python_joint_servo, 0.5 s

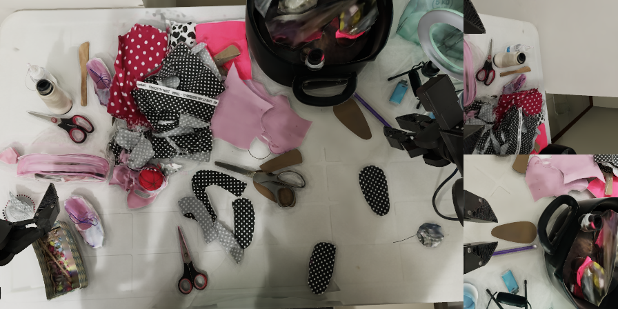R joints 6 -42 -8 -132 -4 85 46, 405 -348 149, 41 22 -88, 49 -87 2, 26. L joints 21 13 28 -155 -6 71 -48, 378 331 254, 80 -21 -56, -27 -96 -3, 108. Camera 224 0 1029, 18 -2 -98, -12 -99 0
right.servo_j([0.107, -0.739, -0.135, -2.299, -0.077, 1.476, 0.802])
right.gripper.move(0.026)
left.servo_j([0.370, 0.219, 0.492, -2.698, -0.113, 1.246, -0.844])
left.gripper.move(0.108)

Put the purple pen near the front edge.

right.servo_j([-0.403, -0.839, 0.477, -1.750, -0.057, 1.347, 0.867])
right.gripper.move(0.021)
